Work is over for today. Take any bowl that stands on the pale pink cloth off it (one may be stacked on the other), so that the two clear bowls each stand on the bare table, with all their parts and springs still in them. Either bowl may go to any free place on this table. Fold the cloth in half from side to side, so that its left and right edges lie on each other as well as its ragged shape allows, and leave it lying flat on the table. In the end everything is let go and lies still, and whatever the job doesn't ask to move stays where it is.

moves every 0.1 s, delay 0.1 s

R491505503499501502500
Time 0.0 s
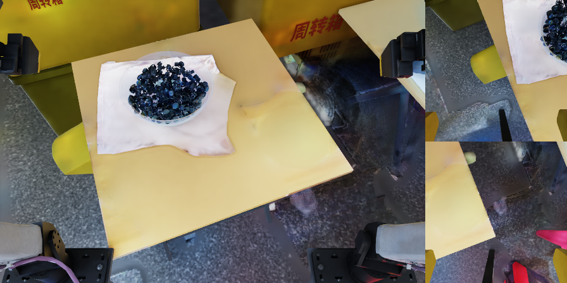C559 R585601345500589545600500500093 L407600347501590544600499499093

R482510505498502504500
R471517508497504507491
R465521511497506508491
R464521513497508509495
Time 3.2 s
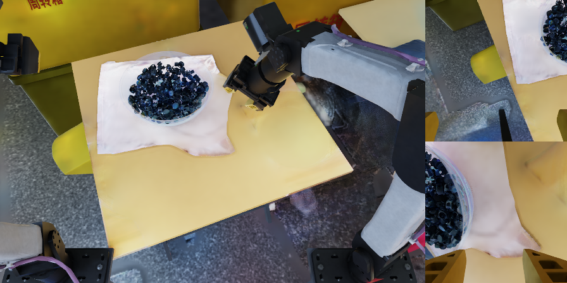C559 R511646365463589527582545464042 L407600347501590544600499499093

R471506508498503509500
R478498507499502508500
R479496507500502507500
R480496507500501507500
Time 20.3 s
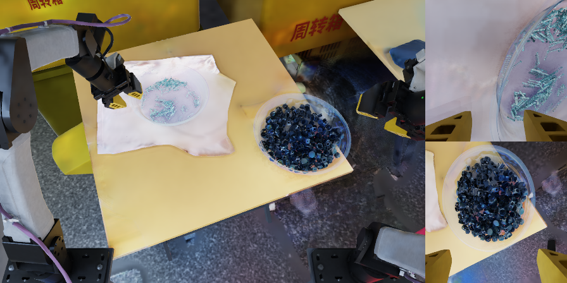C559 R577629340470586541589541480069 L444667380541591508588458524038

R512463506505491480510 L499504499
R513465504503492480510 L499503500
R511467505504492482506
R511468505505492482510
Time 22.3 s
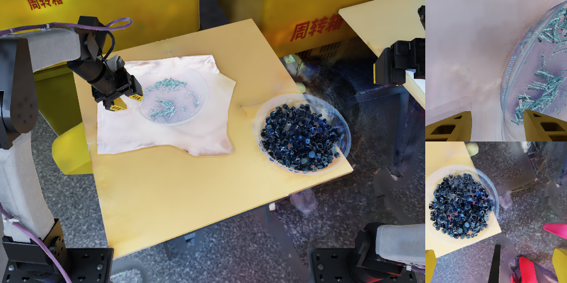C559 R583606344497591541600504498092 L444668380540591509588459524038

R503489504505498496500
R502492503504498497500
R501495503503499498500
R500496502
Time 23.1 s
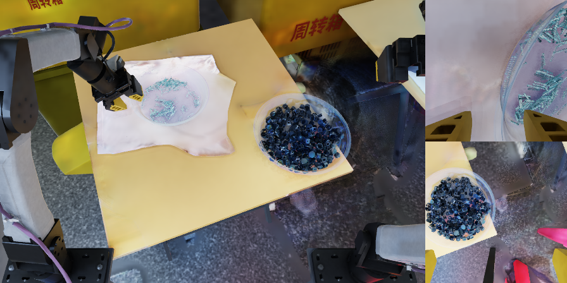C559 R584604344500590544600500500092 L444668380540591509588459524038

R500498500
hold
hold
hold
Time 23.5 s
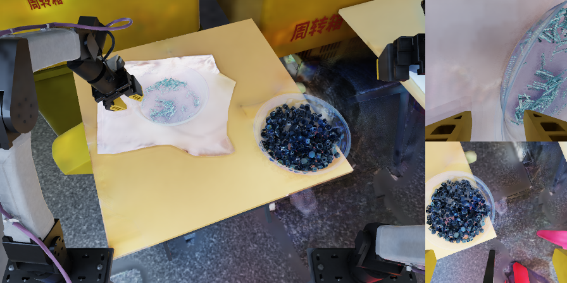C559 R584603345500589545600500500092 L444668380540591509588459524038

hold
hold
L500499500500500500469
L500499500500500500469
L500499500500500500485
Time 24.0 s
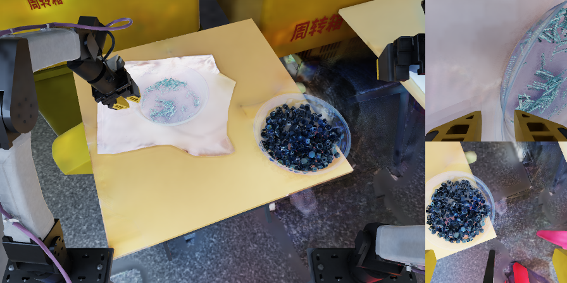C559 R584603345500589545600500500092 L444668380540591509588459524015

hold
hold
hold
L500499501500500500492
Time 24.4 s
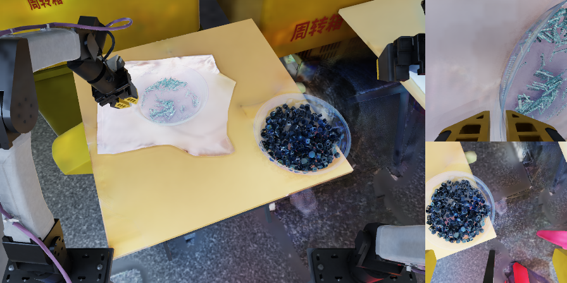C559 R584603345500589545600500500092 L444668380540591509588459524008

L500499501500500500492
L500499501500500500493
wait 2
L500493501
L500486501
L500474501
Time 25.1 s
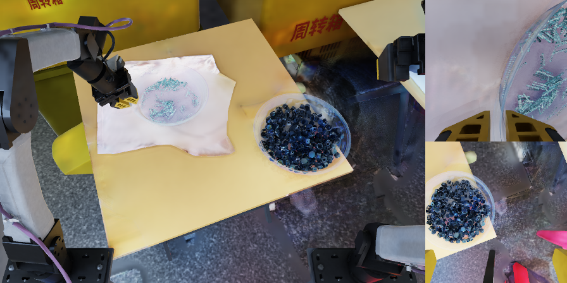C559 R584603345500589545600500500092 L444668380540591509588459524008

L500464502
L501461503
L500461501
L500468499
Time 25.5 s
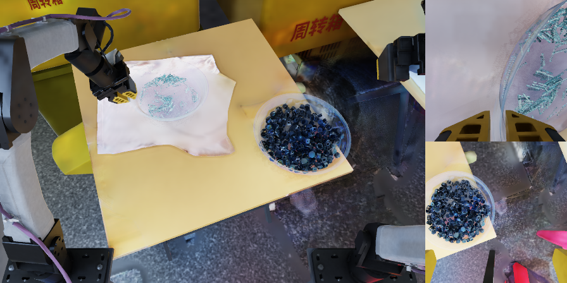C559 R584603345500589545600500500092 L444663380539592507588460525008

L500473499503500499493
L500476501504500499493
L501477503505500499493
L501477505506500499493
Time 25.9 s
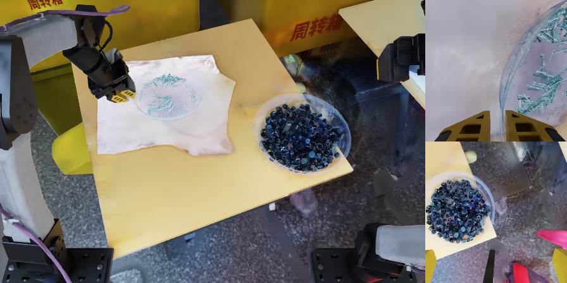C559 R584603345500589545600500500092 L444662379539592504588461526008

L501477505506500499493
L501479505506500499493
L501486504504500499493
L500496501
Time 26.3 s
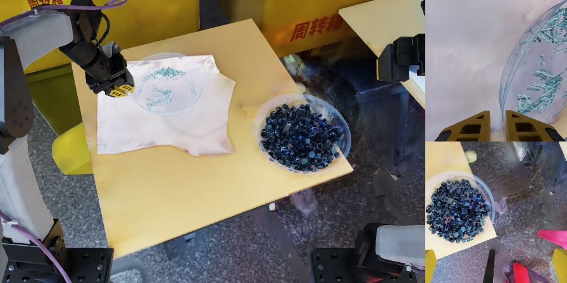C559 R584603345500589545600500500092 L444656380540591509588459524008

L500502500
L500504499
L500504499
L500504500
L500504500
L500504500
L500504500
L500503500
L500503500
L500503500
L500504491
L500504483499502500493
L498504468499505500493
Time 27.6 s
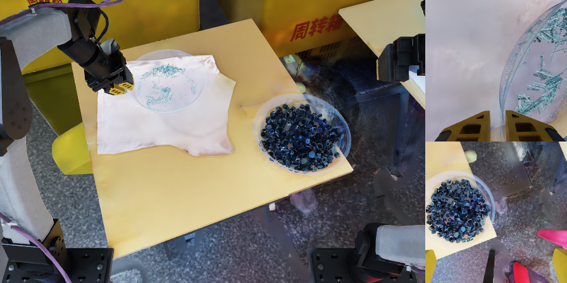C559 R584603345500589545600500500092 L444656379540591508588460525008

L498497461502507499493
L499489468506508499493
L500488470507509498493
L500491468507509498493
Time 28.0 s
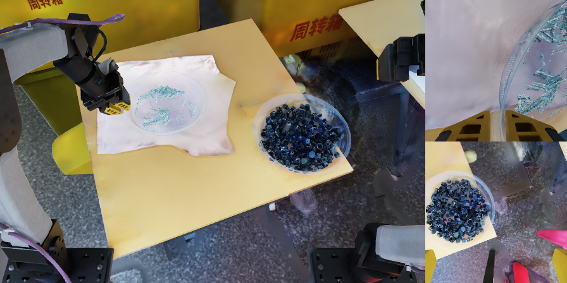C559 R584603345500589545600500500092 L443658367539592502589462523008

L500496464505509498493
L499496461505510498493
L500495462506511498493
L500496464506510498493
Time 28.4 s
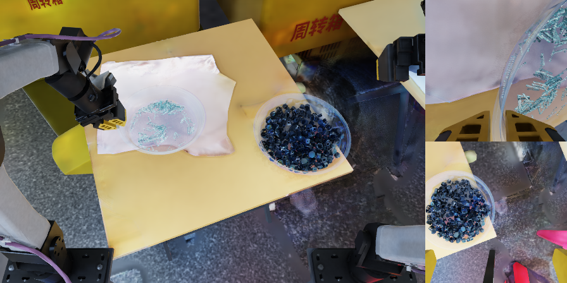C559 R584603345500589545600500500092 L442658354539592500591461517008

L500496462505510498493
L500497460505510498493
L501498461504510498493
L501499459504511498493
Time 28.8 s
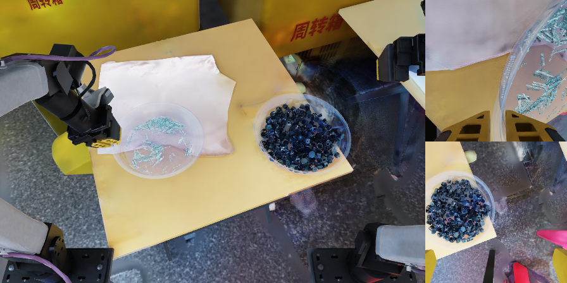C559 R584603345500589545600500500092 L441657342539592499592461509008

L501500457502511498493
L501501455501511498493
L501505459500510498493
L501509464499509498493
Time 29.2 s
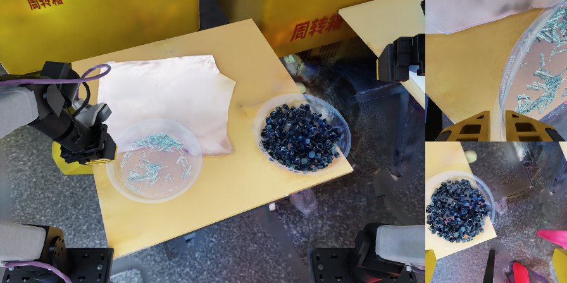C559 R584603345500589545600500500092 L441657331540592500592460500008

L501512469498508499493
L502511474498507499493
L502508479500506498493
L502508485500505498493
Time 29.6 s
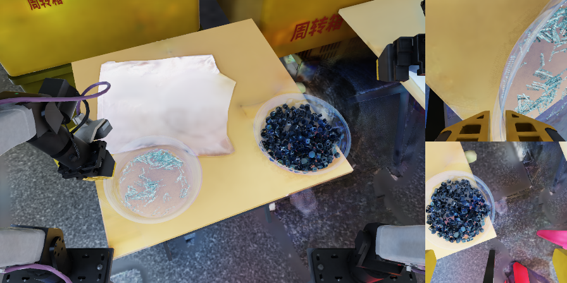C559 R584603345500589545600500500092 L440661323540592496592460497008

L503508490501504498493
L503509494501503498493
L503510496502502498493
L503511497502503498493
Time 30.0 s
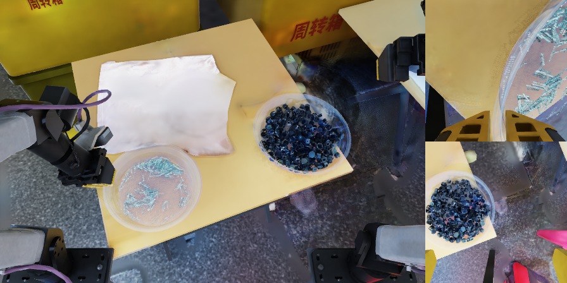C559 R584603345500589545600500500092 L440663320539592494592460496008

L503509498502503498493
L504506498502503498493
L503505498501502498493
L503504497
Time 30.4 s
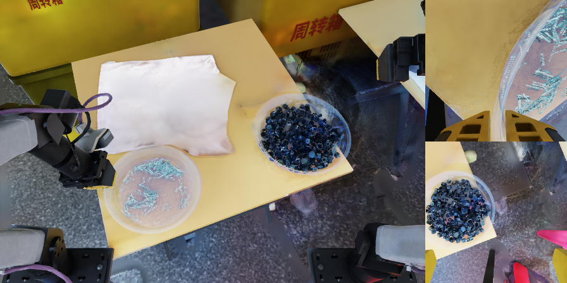C559 R584603345500589545600500500092 L440664320539592495592460495008

L503504497
L503504496
L503503497
L502502498
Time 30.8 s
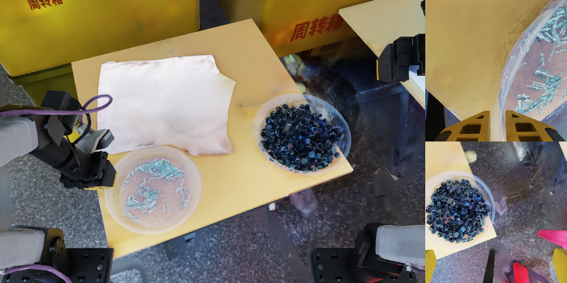C559 R584603345500589545600500500092 L440665320540591495591460494008

L502501499
hold
hold
hold
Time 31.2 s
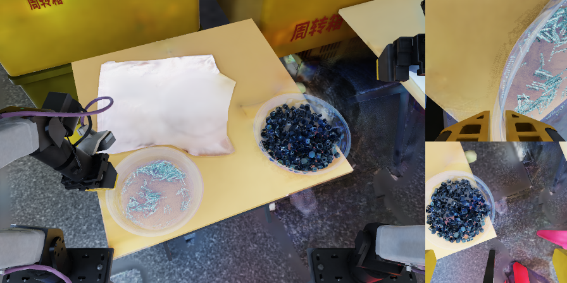C559 R584603345500589545600500500092 L441666320541591495591459493008

hold
L500503498
L501505497
L501506497
L501506499
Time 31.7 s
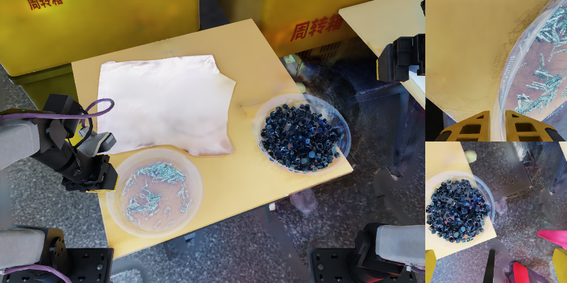C559 R584603345500589545600500500092 L441667319541591494591459493008

L501507501
L500506502
L500506502
L500503503501499500535
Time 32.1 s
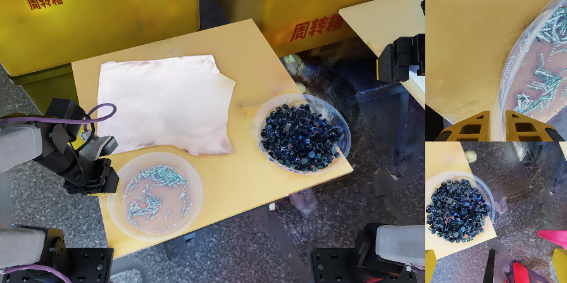C559 R584603345500589545600500500092 L441669318541591494591459492008

L499502502500499501535
L499502501500499501524
L498502500
L498501500
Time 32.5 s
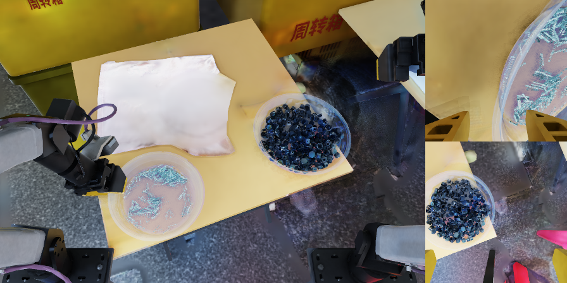C559 R584603345500589545600500500092 L442669319542591495590458492041

L498501500
L498501500
L498501500
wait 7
R501510505499498500460 L497489501502499500500
R502520509498496500460 L496478501505499498500
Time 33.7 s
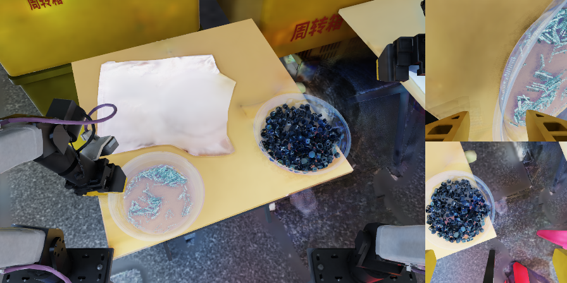C559 R584603345500589545600500500083 L442669319542591495590458492041

R503531515497494499460 L495464501508500496500
R505535521497492499460 L494454501509500495500
R505535524499491499464 L496449500509502494500
R504522520501493499483 L500461497505503494500
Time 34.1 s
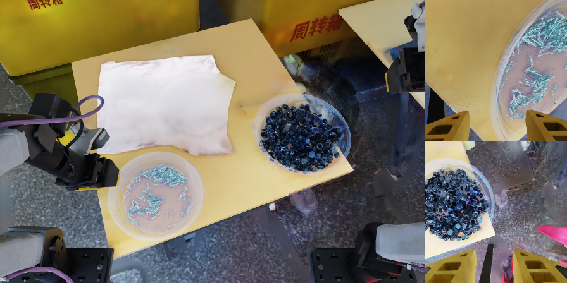C559 R585615347498593538600500504018 L439661320542590505590458491041

R502521520502492499500 L508467500504503495500
R502523522502491500500 L515469505504502496500
R503533523500490500500 L520463514507500497500
R502527519500491501500 L517467513507499497500
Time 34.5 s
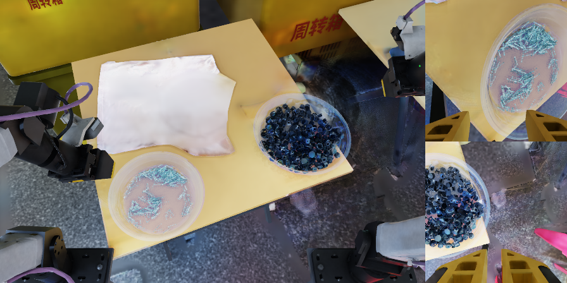C559 R586624352498594535599498510007 L440653322544589510590457488041

R501526520500491500500 L521478519505497500500
R501525522501491500500 L525488525504495504500
R501533523500490501500 L532491534505494506500
R500528518499491501500 L523490535507492505500
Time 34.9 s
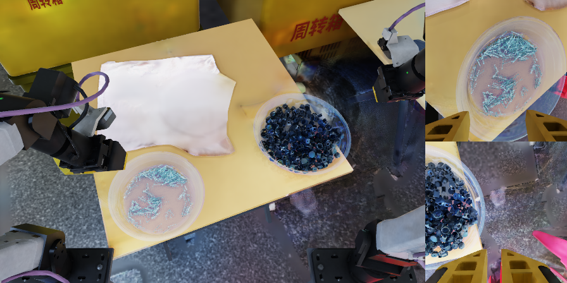C559 R588634357497595531599498517007 L448649324543590509590459486041

R500527518500491501500 L523489541509490505500
R501527521500491501500 L525489543510490506500
R502535522499490501500 L533490547510492506500
R501529517499492502500 L526489540510493504500
